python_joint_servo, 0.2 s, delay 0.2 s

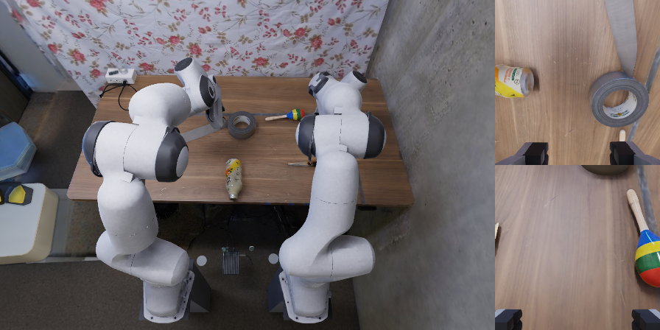R joints 1 38 -17 -98 37 123 -85, 639 -351 115, -1 34 -94, 100 6 1, 75. L joints -18 15 5 -117 -34 134 -40, 579 66 234, 3 -39 -92, 100 9 0, 42. Camera -185 -22 1163, 50 -1 -87, 0 -100 1
right.servo_j([0.023, 0.665, -0.302, -1.719, 0.640, 2.154, -1.487])
right.gripper.move(0.075)
left.servo_j([-0.320, 0.257, 0.091, -2.049, -0.586, 2.345, -0.698])
left.gripper.move(0.042)

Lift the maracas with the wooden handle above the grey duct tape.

right.servo_j([0.045, 0.779, -0.290, -1.489, 0.582, 2.083, -1.366])
